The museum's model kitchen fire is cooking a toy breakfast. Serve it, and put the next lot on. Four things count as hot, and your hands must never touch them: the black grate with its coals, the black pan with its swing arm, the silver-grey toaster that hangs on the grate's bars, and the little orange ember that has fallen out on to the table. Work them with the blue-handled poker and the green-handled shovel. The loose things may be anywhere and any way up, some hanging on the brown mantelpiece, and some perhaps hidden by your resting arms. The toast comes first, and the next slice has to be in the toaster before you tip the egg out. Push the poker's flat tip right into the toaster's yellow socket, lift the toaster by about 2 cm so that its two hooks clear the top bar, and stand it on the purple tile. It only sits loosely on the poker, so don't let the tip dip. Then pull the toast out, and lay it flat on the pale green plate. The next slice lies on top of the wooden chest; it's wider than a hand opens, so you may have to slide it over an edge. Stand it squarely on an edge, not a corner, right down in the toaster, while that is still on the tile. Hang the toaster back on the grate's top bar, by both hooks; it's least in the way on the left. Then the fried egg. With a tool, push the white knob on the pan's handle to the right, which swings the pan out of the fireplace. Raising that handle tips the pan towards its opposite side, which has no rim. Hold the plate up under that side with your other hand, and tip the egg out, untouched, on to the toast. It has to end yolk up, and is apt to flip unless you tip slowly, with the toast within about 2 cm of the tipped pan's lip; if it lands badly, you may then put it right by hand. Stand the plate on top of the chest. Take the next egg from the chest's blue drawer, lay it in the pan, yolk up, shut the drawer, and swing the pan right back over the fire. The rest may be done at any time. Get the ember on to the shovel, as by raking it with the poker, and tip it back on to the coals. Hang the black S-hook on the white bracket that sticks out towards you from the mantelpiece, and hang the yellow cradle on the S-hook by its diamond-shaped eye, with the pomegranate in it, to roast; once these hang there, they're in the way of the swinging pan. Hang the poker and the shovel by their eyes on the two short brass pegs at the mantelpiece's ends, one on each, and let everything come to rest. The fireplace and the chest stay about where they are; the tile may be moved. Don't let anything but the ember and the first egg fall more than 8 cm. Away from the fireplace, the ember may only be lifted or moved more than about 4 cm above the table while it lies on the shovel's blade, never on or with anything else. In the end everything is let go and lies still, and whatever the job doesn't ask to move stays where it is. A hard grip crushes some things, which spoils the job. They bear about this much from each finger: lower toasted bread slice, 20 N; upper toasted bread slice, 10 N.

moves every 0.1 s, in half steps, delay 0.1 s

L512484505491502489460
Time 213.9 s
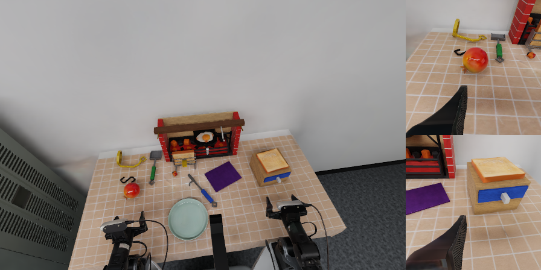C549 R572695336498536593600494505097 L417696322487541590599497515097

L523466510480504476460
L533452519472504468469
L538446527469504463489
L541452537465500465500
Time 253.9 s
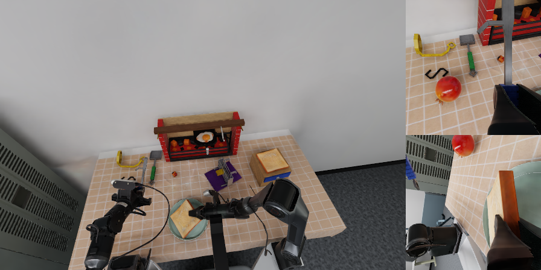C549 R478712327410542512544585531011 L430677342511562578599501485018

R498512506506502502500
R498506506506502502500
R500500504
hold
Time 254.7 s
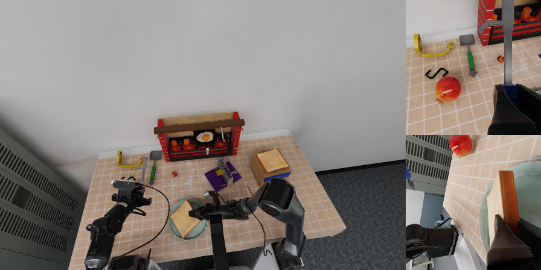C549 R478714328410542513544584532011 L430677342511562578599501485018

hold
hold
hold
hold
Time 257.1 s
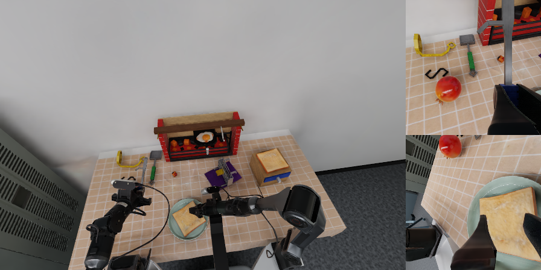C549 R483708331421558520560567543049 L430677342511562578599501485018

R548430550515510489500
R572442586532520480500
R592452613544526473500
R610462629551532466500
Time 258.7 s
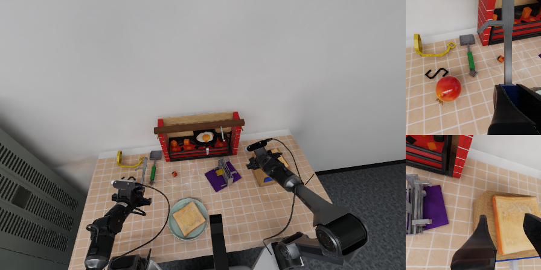C549 R560684380509575566592468523049 L430677342511562578599501485018

R653524550440522469500
R637542539446522478500
R622548528451520484500
R595542513463518489500
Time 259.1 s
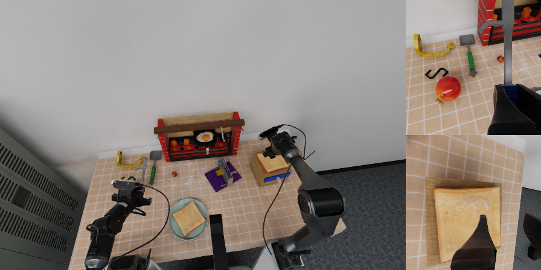C549 R584688390529588539588460525049 L430677342511562578599501485018

R576532506470514494500
R544516499482510497500
R524502498492506497500
R510494497
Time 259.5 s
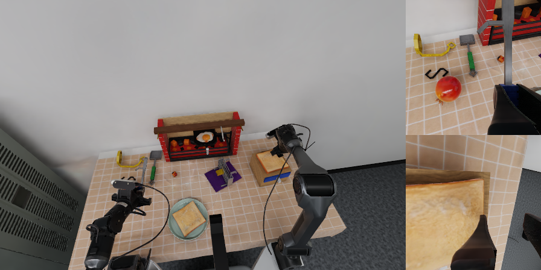C549 R594694391534591524588461526049 L430677342511562578599501485018

R506492496
R506492496
R506492496
R506492496
R506492496
R506492496
R506494498
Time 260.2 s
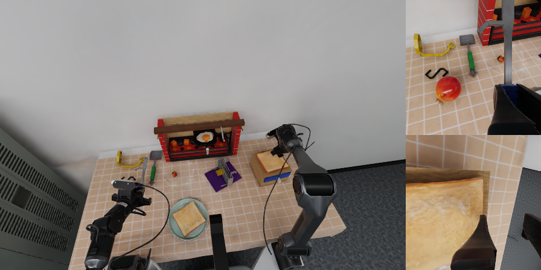C549 R595694391534591523588461526049 L430677342511562578599501485018

R506496498
R504498498
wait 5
R504516498500500502495
R504534498502500502495
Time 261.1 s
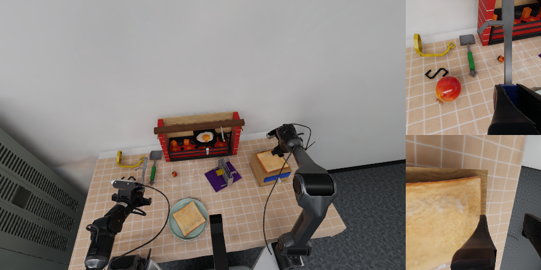C549 R595693391534591522589461525048 L430677342511562578599501485018

R500546498502500502495
R494550502502500502495
R486536501500500502495
R476524498500498502495
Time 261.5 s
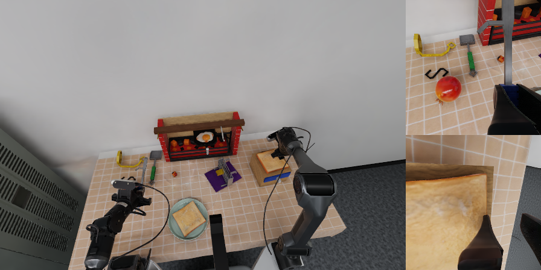C549 R596698390534591523589461523041 L430677342511562578599501485018

R466520493498498500495
R457518489498496500495
R447516486498498502495
R445518482496498504495
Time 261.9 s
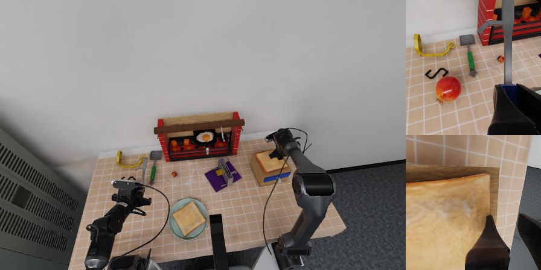C549 R593699390535591524589460523033 L430677342511562578599501485018

R445518480496498504495
R450516478494498504495
R463516481494498504495
R477514484494500502495
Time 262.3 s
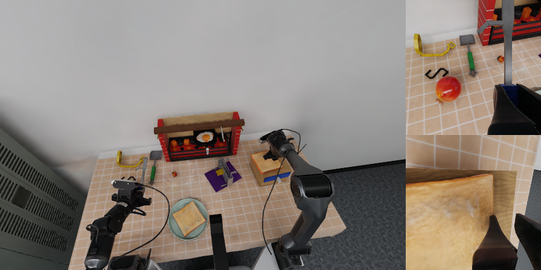C549 R586699389534591525589460523025 L430677342511562578599501485018

R487498487496500502495
R493482487496500502495
R497472490496500502495
R496464494498498502495
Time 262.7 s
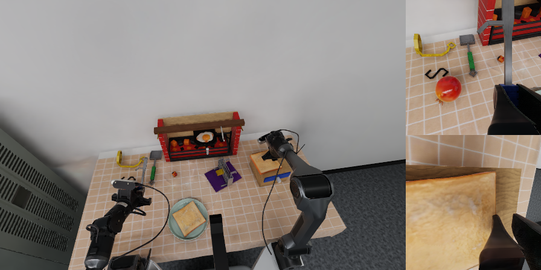C549 R585699388534591523589461523018 L430677342511562578599501485018

R494472498500498502495
R492482499500498502495
R492490499500498502495
R492494499500498502495
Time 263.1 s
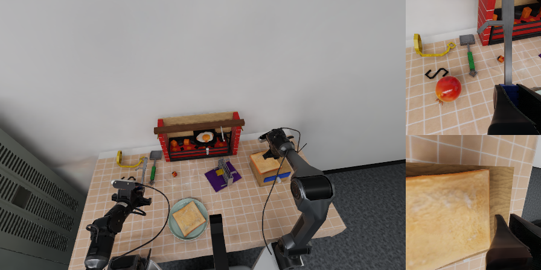C549 R585696387535591523589460524011 L430677342511562578599501485018

R492496499502498504495
R492494501502498504496
R492494501
R494496500
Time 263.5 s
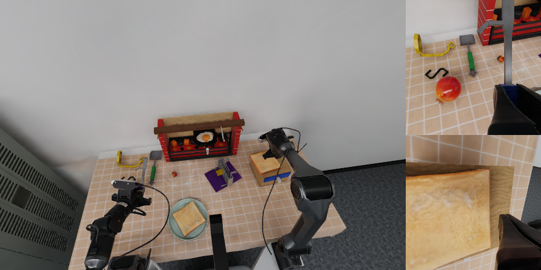C549 R585695387534591522589461524000 L430677342511562578599501485018

R494494500
R494494500500498502508
R494494500
R494494500
R494496502
R494496502
R501508510502496504500
R509520519502494504500
R507532517502494504500
R497542514500494504500
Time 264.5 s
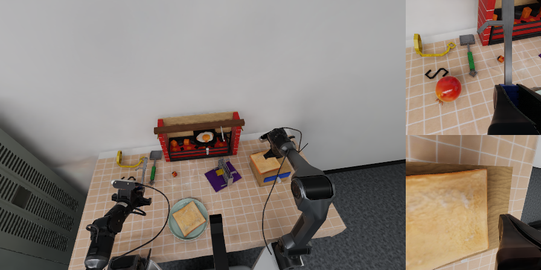C549 R587696388534591523589461524000 L430677342511562578599501485018

R482536505
R474526496
R467516491
R459512491
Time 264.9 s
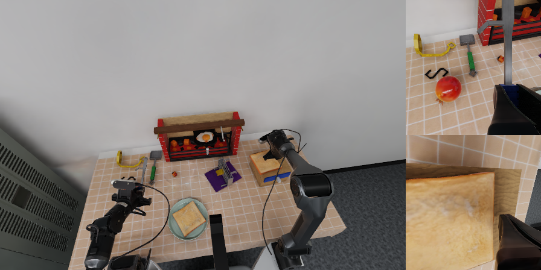C549 R586700389533592523589462526000 L430677342511562578599501485018

R468508494
R482504497
R494486498
R500470498
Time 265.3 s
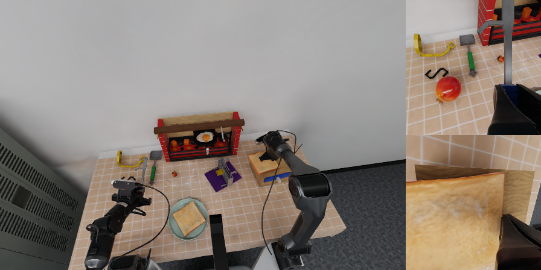C549 R582701388532592523589463526000 L430677342511562578599501485018

R502462500
R502456502
R500470500
R498482498
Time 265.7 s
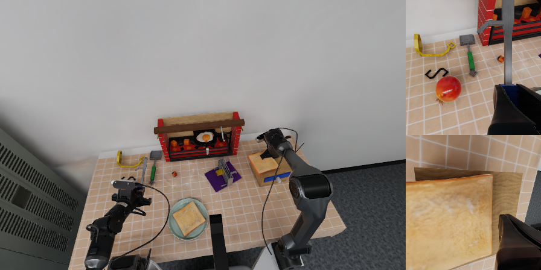C549 R583696389533592523589462526000 L430677342511562578599501485018

R496490498
R496494500
R496494500
R496492502
R494494502
R494494500
R494494500
R494494500
R494494500
R494494500
R496494500
